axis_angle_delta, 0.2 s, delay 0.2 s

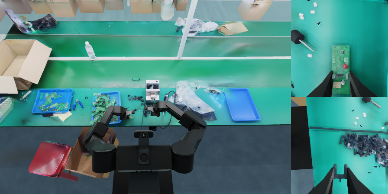R 405 -78 83, 2 35 -94, 100 -7 0, 20. L 406 129 16, 5 -40 -92, -100 -2 -5, 25. Camera -109 6 1281, 49 -2 -87, -1 -100 2

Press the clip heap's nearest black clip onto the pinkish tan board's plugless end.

right position: 0.2 -0.3 0.1; rotation: -0.36 -0.06 -0.93 0.6; gripper: 1.5
left position: 0.0 0.0 0.0; gripper: 1.4
